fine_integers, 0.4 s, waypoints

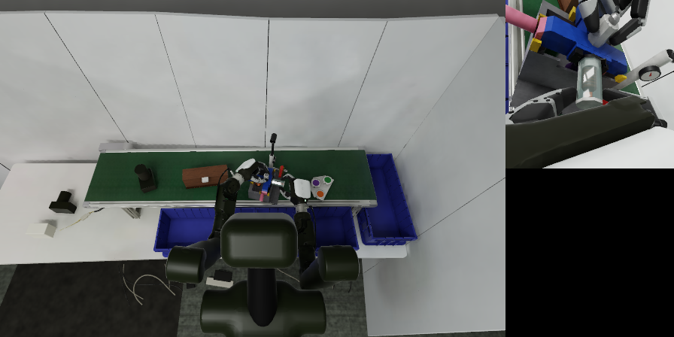R 444 -106 93, 54 67 -51, 80 -23 55, 28, tips -6 122 171, -8 169 176, -15 118 112, -34 121 109, -54 124 107. L 463 -37 125, -21 -82 -53, 97 -25 1, 22, tips 5 130 166, 8 173 170, 20 125 109, 38 127 108, 58 129 106. Camera -161 9 1270, 51 2 -86, -1 -100 -2
44373,-10565,9331,-18574,-18871,-15071,2787,-556,12219,17150,-759,16938,17637,-1490,11836,11152,-3417,12082,10908,-5395,12369,10733,46278,-3701,12520,18378,14239,-10100,2180,536,13024,16646,761,17315,17005,1953,12490,10857,3818,12662,10836,5774,12912,10568

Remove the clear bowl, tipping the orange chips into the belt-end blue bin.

44247,-10498,9294,-17424,-20877,-17956,0,-557,12210,17153,-759,16939,17638,-1490,11836,11152,-3417,12082,10908,-5395,12369,10731,46278,-3702,12520,18379,14239,-10099,58,536,13021,16648,754,17231,16979,1953,12490,10857,3818,12662,10836,5774,12912,10568
